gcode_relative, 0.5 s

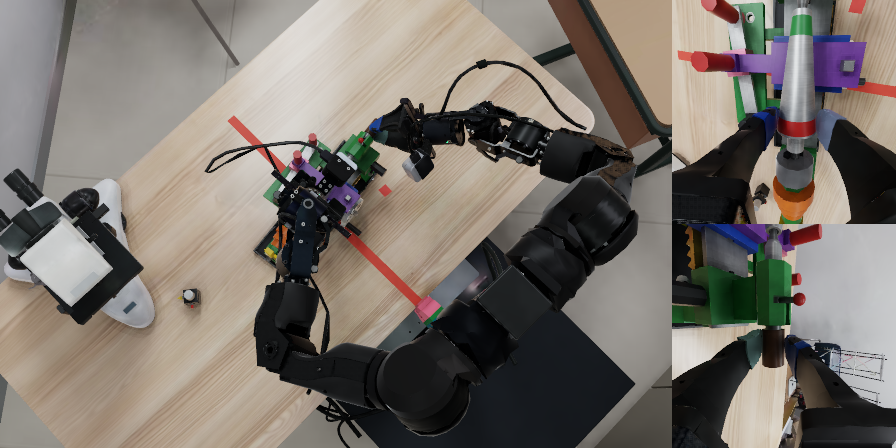R 356 -136 156, 69 57 -44, 49 8 87, 20. L 338 28 158, 19 -30 -93, -98 -11 -17, 34. Camera 67 239 1402, 17 -16 -97, -69 -72 0

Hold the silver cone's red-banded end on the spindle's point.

T1 G91 G1 X-0.1 Y2.2 Z-0.3 A0.1 B0.0 C-0.2 S16.8
T2 G91 G1 X0.0 Y0.0 Z0.0 A0.0 B0.0 C0.0 S24.8
